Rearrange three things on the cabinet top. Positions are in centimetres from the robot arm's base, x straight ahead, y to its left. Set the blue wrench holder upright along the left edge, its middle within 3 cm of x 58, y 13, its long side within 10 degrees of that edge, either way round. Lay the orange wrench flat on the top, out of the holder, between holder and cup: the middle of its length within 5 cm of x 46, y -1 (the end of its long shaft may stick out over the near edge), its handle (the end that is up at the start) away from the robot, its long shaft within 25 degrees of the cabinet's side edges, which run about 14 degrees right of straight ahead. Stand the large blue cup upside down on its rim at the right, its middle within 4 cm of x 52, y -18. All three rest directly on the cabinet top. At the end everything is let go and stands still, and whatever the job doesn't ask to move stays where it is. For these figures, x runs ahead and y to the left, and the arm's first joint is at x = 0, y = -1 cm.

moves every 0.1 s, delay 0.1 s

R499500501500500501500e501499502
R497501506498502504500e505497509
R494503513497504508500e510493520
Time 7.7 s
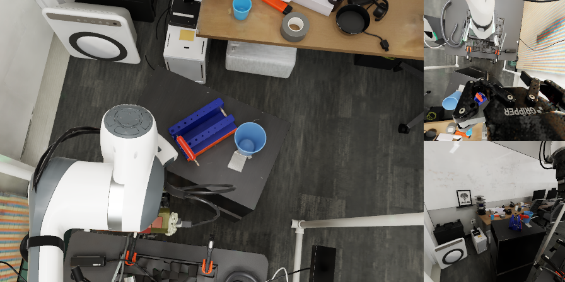C577 R459720260485594470401486505088e469642163

R490506522494507512500e516489535
R488509533492510516500e520487552
R487513544489514518500e522486568
R490519555486518519500e520487583
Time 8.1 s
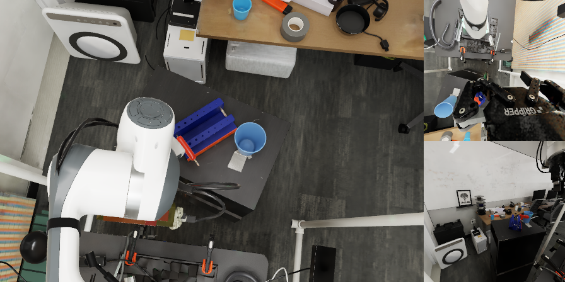C577 R457722264473590467404476511088e473640169

R494528563483521517500e515491596
R501538570482524514500e508498605
R509549575481526509500e498506611
R518558578481528503500e488515612
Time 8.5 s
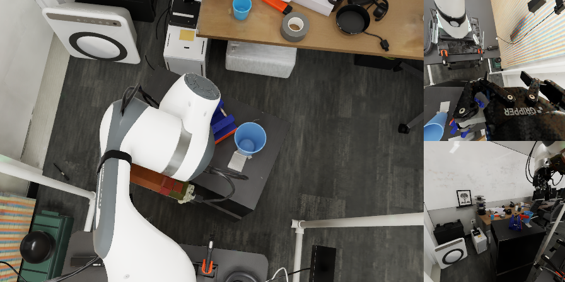C577 R456731278450578463414462535088e478638191

R528565578482529498500e478524610
R538568577485529492500e469533605
R549567576488528486500e457540597
R557563577491527479500e446547589
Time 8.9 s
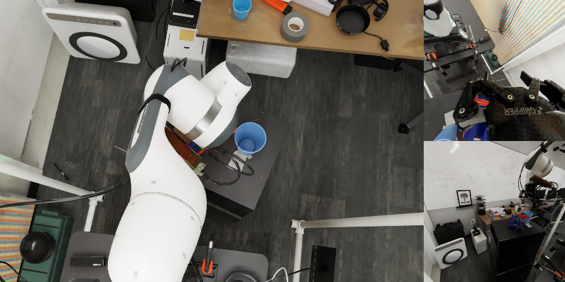C577 R464749297439572467429469563088e474643219

R561554575495523474500e439553580
R559541573498518471500e435556568
R554527570501514469500e435557555
R547513568504510469500e436557544
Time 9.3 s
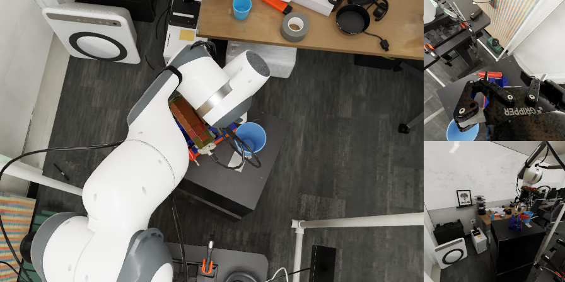C577 R481764316449583477442486580088e460655239

R538501564506506470500e440554533
R529492558507504473500e446550525
R521488551507502476500e454545518
R515487541506501481500e464537513
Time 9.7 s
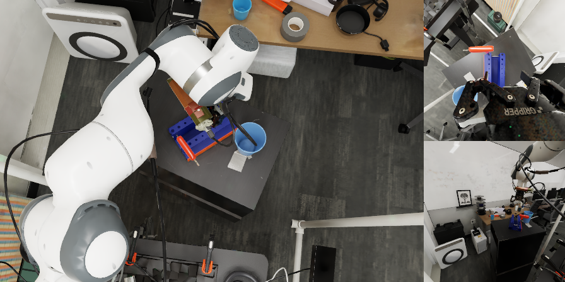C577 R491765332471595486445496584088e445667247

R511491530504501486500e475528510
R508495519503501491500e485519507
R506497512502501495500
R505498508501502497500
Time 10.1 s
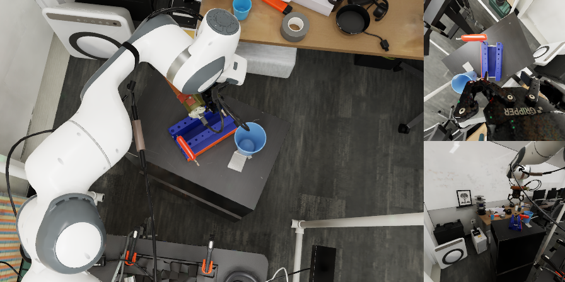C577 R493763339484598489444500583088e437674250

R503497507
R502496507
R501496507
R501497506
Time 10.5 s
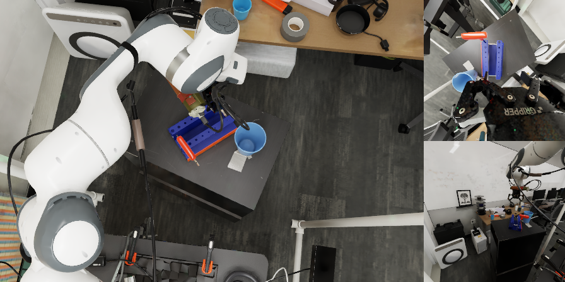C577 R494763340485598489445501584088e436675250

R500498503
R500500501
hold
hold
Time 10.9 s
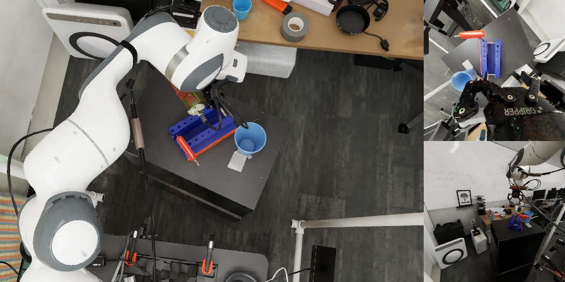C577 R494762341486599490446501584088e436676250

hold
hold
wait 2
R498512498500500501462
R496524496500500501462
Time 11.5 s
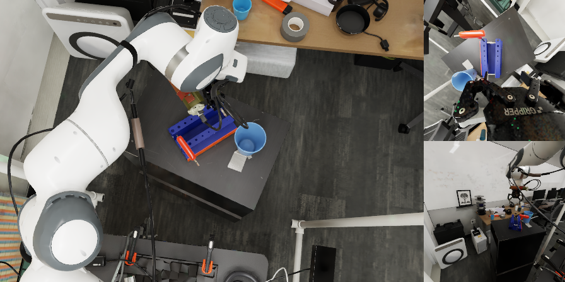C577 R494762341486599490446501584087e436676251

R494539494500499501465
R494550493500499500475
R496554493501498499485
R497555493501498499495
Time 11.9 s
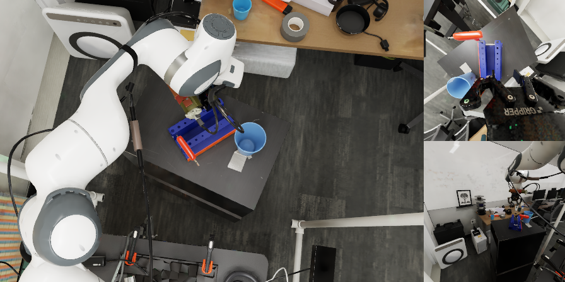C577 R492771341484598489447501585053e435679252

R498553492
R498551492502498499500
R498549493502497500500
R498546494502497500500
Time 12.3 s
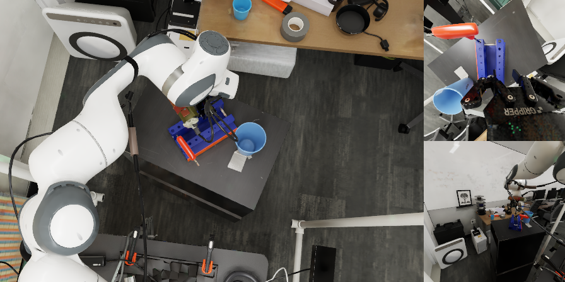C577 R490786339485598489448502585050e432685253

R498540495502497500500
R499534496502498500500
R500528496502498500500
R500521497502498500500
